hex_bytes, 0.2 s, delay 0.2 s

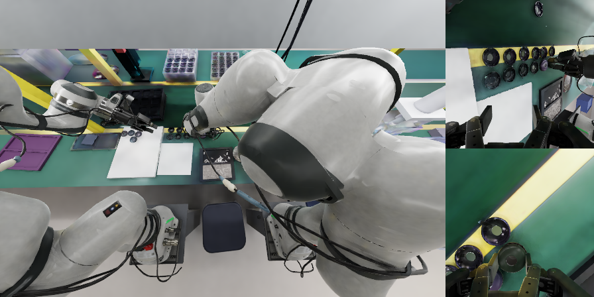R -71 695 409, 0 100 -1, 74 0 -67, 43. L -379 594 379, 71 70 -7, 70 -71 -2, 62. Camera 718, 1 91 41, 100 -1 0

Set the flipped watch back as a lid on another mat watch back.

8027FF81D800800800B788008008008008008004D6
